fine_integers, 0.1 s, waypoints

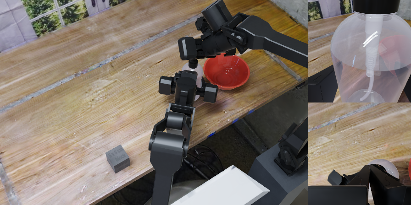R 386 -152 216, 62 15 -77, -16 -94 -31, 0. L 390 -155 91, 66 -70 -26, -72 -69 1, 60. Camera -187 364 1021, 49 -31 -81, -55 -84 -1
38642,-15236,21558,-27153,3700,-9196,0,38970,-15542,9106,19916,-8477,15285,6007

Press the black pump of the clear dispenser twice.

38642,-15236,22558,-27066,3665,-9303,0,38993,-15523,9093,19929,-8454,15299,1994
